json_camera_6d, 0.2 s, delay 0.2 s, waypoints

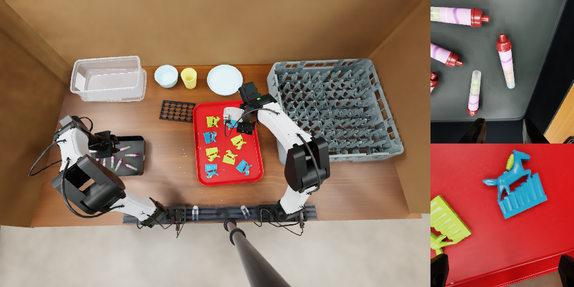R 120 -93 873, -13 13 98, 14 -98 15, 78. L -423 15 845, 15 14 98, -18 -97 17, 28. Camera 895, 0 -31 -95
{"right": {"position": [0.120, -0.093, 0.873], "rotation": [-0.981, -0.155, -0.113, 0.137, -0.979, 0.151], "gripper": 0.078}, "left": {"position": [-0.423, 0.015, 0.845], "rotation": [-0.973, 0.198, 0.118, -0.177, -0.970, 0.166], "gripper": 0.028}}

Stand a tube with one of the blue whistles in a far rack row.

{"right": {"position": [0.102, -0.119, 0.883], "rotation": [-0.998, 0.062, -0.007, -0.062, -0.980, 0.187], "gripper": 0.078}, "left": {"position": [-0.438, 0.007, 0.856], "rotation": [-0.910, 0.379, 0.170, -0.323, -0.903, 0.285], "gripper": 0.028}}
